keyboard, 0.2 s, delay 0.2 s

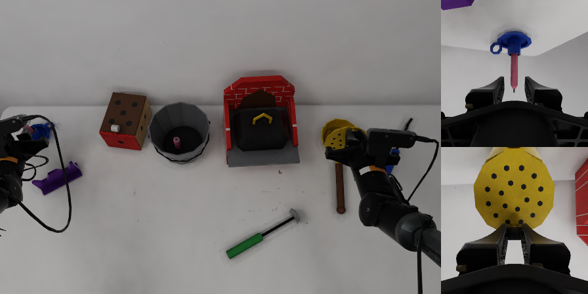R 296 648 344, 9 44 89, -100 0 10, 16. L -476 674 359, -32 49 81, -93 0 -36, 32. Camera 776, 0 90 44, 100 0 0

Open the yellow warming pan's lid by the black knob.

R> a2 f10 s17 x6 L> x1
